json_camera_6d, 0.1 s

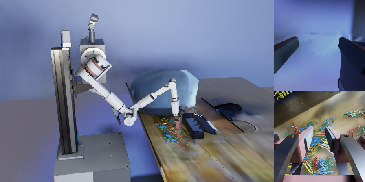R 282 239 1829, 17 94 29, -33 33 -89, 28. L -170 313 2668, 30 88 38, 18 34 -92, 78. Base. Camera 873, 0 -94 -34
{"right": {"position": [0.282, 0.239, 1.829], "rotation": [0.929, -0.054, -0.365, -0.329, 0.326, -0.886], "gripper": 0.028}, "left": {"position": [-0.170, 0.313, 2.668], "rotation": [0.937, -0.345, 0.060, 0.183, 0.337, -0.923], "gripper": 0.078}, "base": [0.000, 0.000, 0.000]}

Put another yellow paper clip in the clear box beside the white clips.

{"right": {"position": [0.283, 0.240, 1.831], "rotation": [0.928, -0.061, -0.367, -0.329, 0.329, -0.885], "gripper": 0.029}, "left": {"position": [-0.170, 0.313, 2.668], "rotation": [0.937, -0.345, 0.060, 0.183, 0.337, -0.924], "gripper": 0.078}, "base": [0.000, 0.000, 0.000]}
